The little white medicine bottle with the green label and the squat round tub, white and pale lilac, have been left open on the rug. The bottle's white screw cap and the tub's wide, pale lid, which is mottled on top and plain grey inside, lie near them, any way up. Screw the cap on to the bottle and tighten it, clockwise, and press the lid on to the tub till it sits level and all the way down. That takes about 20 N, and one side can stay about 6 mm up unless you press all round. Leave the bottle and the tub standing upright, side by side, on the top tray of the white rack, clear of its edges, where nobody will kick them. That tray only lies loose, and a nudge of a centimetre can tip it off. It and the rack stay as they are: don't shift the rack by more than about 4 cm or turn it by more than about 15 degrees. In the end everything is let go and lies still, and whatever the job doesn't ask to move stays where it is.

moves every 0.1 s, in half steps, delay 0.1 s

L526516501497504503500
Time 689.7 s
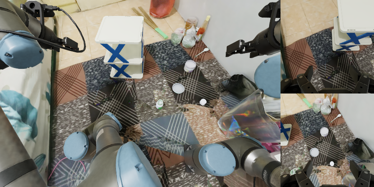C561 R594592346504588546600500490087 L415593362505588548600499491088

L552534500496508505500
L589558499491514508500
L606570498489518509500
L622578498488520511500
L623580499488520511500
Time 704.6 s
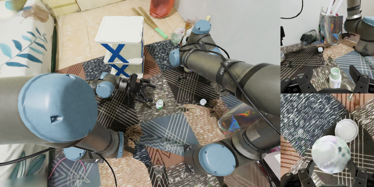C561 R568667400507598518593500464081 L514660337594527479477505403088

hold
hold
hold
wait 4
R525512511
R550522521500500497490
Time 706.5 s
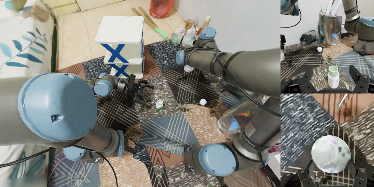C561 R588681409508598518593499464081 L514660337594528479477505403088

R500514497
R500514497
R500516497
R500516497
R500514497
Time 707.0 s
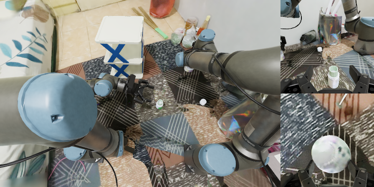C561 R588684409508598518593499464081 L514660337594528479477505403088

R500506497
R501502496
R501500496
R501500496
hold
hold
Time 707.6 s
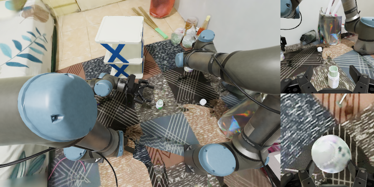C561 R589684410508598518593499464081 L514660337594528479477505403088

hold
R500470497 L498520499499500502484
R500440497 L495538496496502502484
R494406500 L492562494495504503485
R490398502 L491568492493504505500
R474390507506496502490 L491564495495504503500
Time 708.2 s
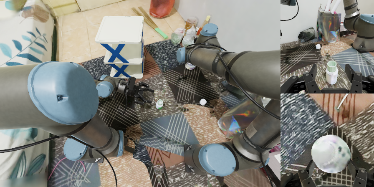C561 R588671409508598517593498465081 L513669336593529477475502403072

R464392509507494504490 L493552496495502503500
R436388514513488506490 L496528499
R419386518516486506490 L497512500
R401386521518484507490
R400390523518484507490
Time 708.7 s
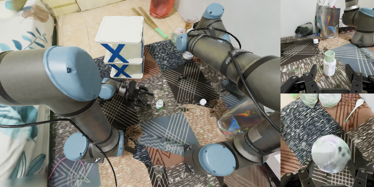C561 R574646413502596527596505473081 L512676335592530475474500403072

R398392521519484505490
R400392520519484505490
R398390521520484504490
R398390521519482505490
R397394520519482503490
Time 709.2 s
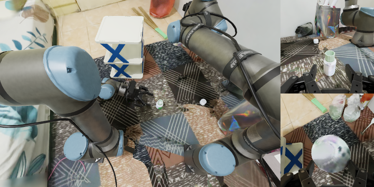C561 R550622418494591541598513487081 L512676335592530475474500403072

R395394519516482503490
R389402517514480499490
R386404514511478496490
R380418512506474492490
R377422509501474490490
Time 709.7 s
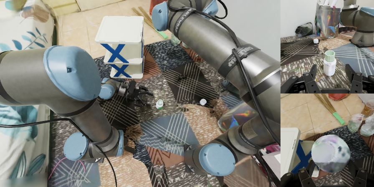C561 R524599422487587548599513504081 L512676335592530475474500403072

R370438503493470486490
R366448497487466481490
R370470490480462478490
R375484486474460478490
R389498485474464481490
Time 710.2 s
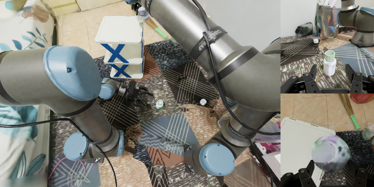C561 R495588421488593534595501530081 L512676335592530475474500403072

R398500487474466484490
R421512488479474488490
R435522490484478491490
R467520493491488495490
R484508497497494497490
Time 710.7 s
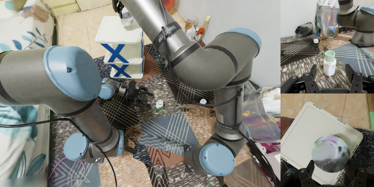C561 R477590419491598518587499549080 L512676335592530475474500403072

hold
hold
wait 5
R500516497 L514518496
R500534497 L526538493
R501534496 L540546489
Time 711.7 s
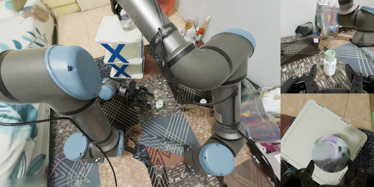C561 R477594419492598517587498549080 L514679335592530475474500403072

R500520497 L543542489
R500510497 L544532488
R500510500 L542526488
R500504500500500500514 L539518488
R500500500500500500507 L539516488
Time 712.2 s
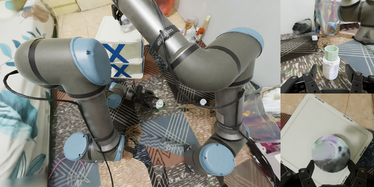C561 R477597419492598517587498550080 L524687333592530475474500403072

R501500498500500500507 L525508492498500499460
R500502500500500500506 L511502496498500499460
L500498500501500498460
L500498503503500500460
L502498501501500498460
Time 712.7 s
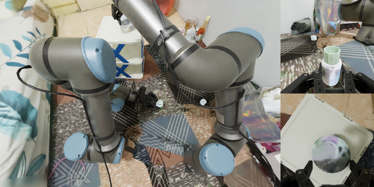C561 R477598419492598517587498550087 L527688332592529475474500403039

L500500500500500500461
L500500500500500500461
L500500500500500500461
hold
R514480483500504500500
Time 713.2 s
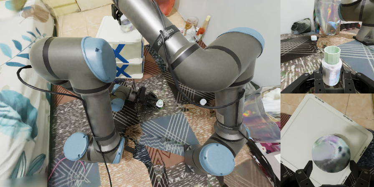C561 R477598419492598517587498550087 L527688331592529475474500403039

R530462468499508502500
R565466445496528505473
R590486437494546508473
R612516435491564508473
R617534439489570509487
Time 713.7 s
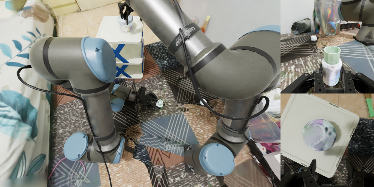C561 R492594407493599516596503526060 L527688331592529475474500403039

R621550440489574509500
R624552440491574508500
R618556440492572506500
R614562439492570506500
R608568437492568506500
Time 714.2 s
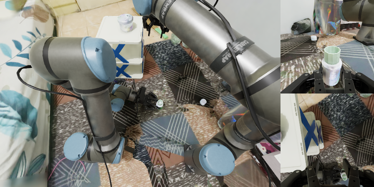C561 R519607393495599512594508468060 L527688331592529475474500403039

R609572435492566506500
R605576434493564505500
R602578435493564505500
R598582433493562505500
R597584435493560505500
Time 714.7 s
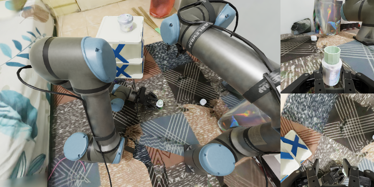C561 R543625378496600508566508425060 L527688331592529475474500403039

R595586434493560502500
R595586434493560502500
R595588434494558500500
R595588434496558502500
R591590433496556502500
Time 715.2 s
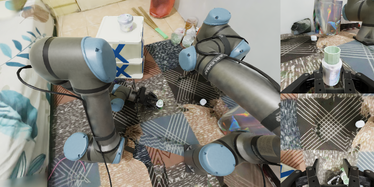C561 R565645363498600504524505403060 L527688331592529475474500403039

R591590433496558502500
R588592433496556499500
R589592431496556499500
R587590434496554499500
R585588436496552499500
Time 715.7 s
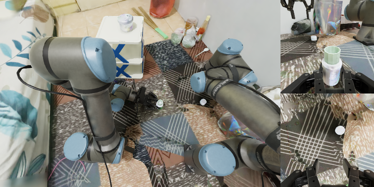C561 R586666348499600501480501402060 L527688331592529475474500403039

R568574447496544499500
R556562456497534500500
R529534478500518500500
R512516489500508500500
hold
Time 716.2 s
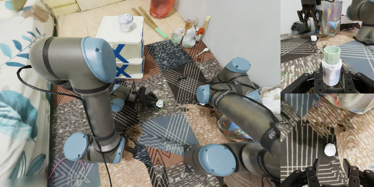C561 R597677340500600500458500409060 L527688331592529475474500403039

hold
hold
R508526494
R516550490
R518560491
